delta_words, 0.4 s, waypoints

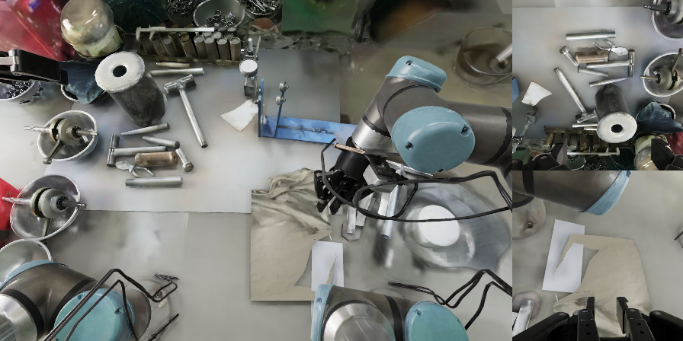R 143 579 157, -30 85 -43, -95 -31 6, 27. L -362 327 306, 1 86 51, -100 0 4, 88. Camera 756, -3 92 39, 100 3 0

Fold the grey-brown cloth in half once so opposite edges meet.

R right 2 up 4 away 4 tipaway 0 open 1
